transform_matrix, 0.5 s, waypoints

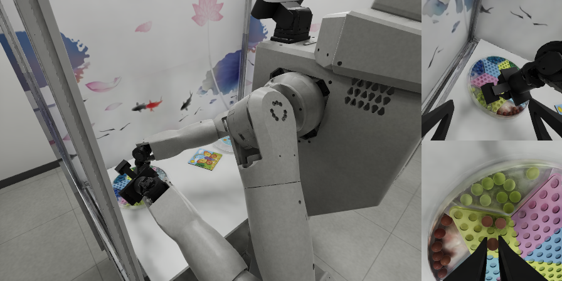R 509 331 45, 3 13 -99, 77 63 11, 13. L 386 403 230, 89 4 -46, 21 -92 34, 89. Camera -262 582 830, 63 -54 -56, -65 -76 0
right matrix: -0.636 0.771 0.033 0.509 0.768 0.627 0.132 0.331 0.082 0.109 -0.991 0.045; gripper: 0.013
left matrix: 0.410 0.213 0.887 0.386 0.397 -0.917 0.037 0.403 0.821 0.337 -0.461 0.230; gripper: 0.089

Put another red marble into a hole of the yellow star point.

right matrix: -0.643 0.765 0.035 0.511 0.761 0.632 0.144 0.332 0.088 0.119 -0.989 0.039; gripper: 0.010
left matrix: 0.402 0.226 0.887 0.386 0.400 -0.915 0.052 0.405 0.824 0.334 -0.458 0.231; gripper: 0.090
